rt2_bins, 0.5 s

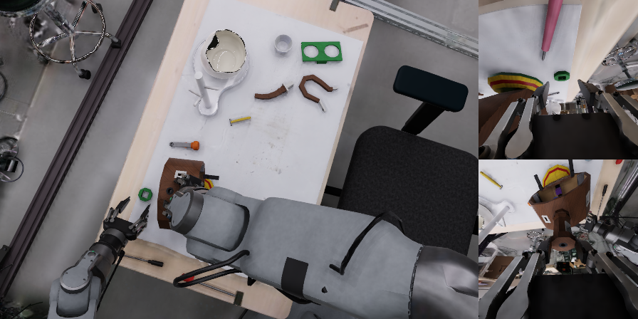R 529 -172 287, 44 11 -89, -23 97 1, 44. L 624 -70 37, 23 -68 -70, 95 32 0, 56. Camera 399 -233 1037, 8 -11 -99, -78 -62 1

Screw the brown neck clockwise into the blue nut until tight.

0 128 128 128 128 128 62 255 128 128 128 128 128 128 113
